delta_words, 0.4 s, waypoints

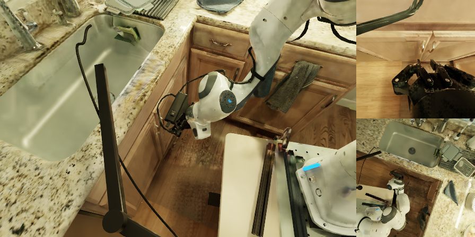R -22 736 415, -51 83 21, 38 0 93, 39. Camera 520, 0 85 53, 100 0 0

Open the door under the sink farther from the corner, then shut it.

done
